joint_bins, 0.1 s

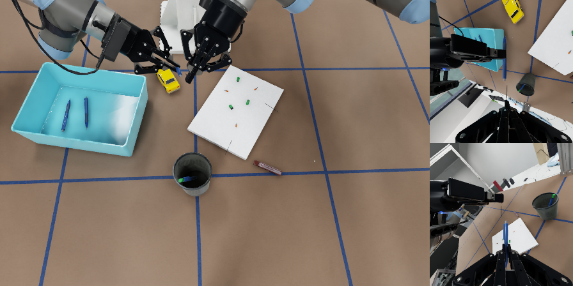R joints 27 -73 105 -19 102 60, 367 -59 224, 21 82 -53, 55 -55 -63, 9. L joints -26 -126 -111 -119 -82 106, 462 -18 300, 55 -52 -66, 21 84 -49, 0. Camera 847 -9 802, -41 7 -91, 6 100 5

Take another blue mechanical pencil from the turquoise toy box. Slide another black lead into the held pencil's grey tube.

128 128 128 128 128 128 1 128 128 128 128 128 128 0
